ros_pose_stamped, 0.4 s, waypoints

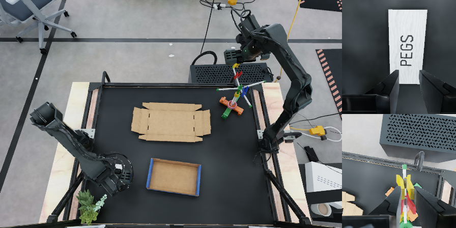R 317 -290 285, 33 8 -94, 18 -98 -2, 13. L -166 285 73, 2 1 -100, -10 -99 -1, 21. Camera -294 19 1025, 42 0 -91, 1 -100 0
right_pose: {position: {x: 0.3170, y: -0.2898, z: 0.2848}, orientation: {x: -0.981, y: -0.086, z: -0.172, w: 0.023}}
right_gripper: {position: 0.0133}
left_pose: {position: {x: -0.1655, y: 0.2845, z: 0.0730}, orientation: {x: -0.999, y: 0.053, z: -0.007, w: 0.006}}
left_gripper: {position: 0.0212}

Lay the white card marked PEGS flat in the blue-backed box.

right_pose: {position: {x: 0.3170, y: -0.2897, z: 0.2847}, orientation: {x: -0.981, y: -0.086, z: -0.172, w: 0.023}}
right_gripper: {position: 0.0114}
left_pose: {position: {x: -0.1661, y: 0.2841, z: 0.0521}, orientation: {x: -0.999, y: 0.054, z: -0.007, w: 0.005}}
left_gripper: {position: 0.0469}
